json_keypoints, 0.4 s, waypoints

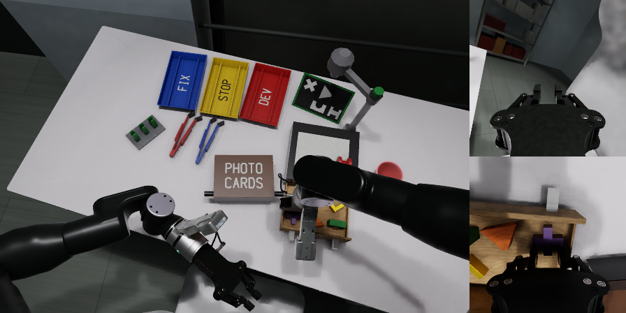R 361 -119 30, 0 0 -100, -15 99 0, 26. L 131 -48 167, -44 -90 -1, -80 39 46, 20. Camera 151 -11 855, 36 9 -93, 24 -97 0
{"right": {"points": [361.7, -118.7, 149.6, 364.6, -141.9, 29.6, 357.7, -96.3, 29.5]}, "left": {"points": [184.0, 59.3, 168.7, 115.4, -40.8, 176.5, 146.9, -56.1, 158.1]}}

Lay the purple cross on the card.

{"right": {"points": [361.4, -116.9, 139.6, 362.2, -127.0, 19.6, 359.2, -107.3, 19.5]}, "left": {"points": [184.0, 58.6, 169.6, 115.1, -41.3, 177.4, 146.8, -56.7, 159.0]}}
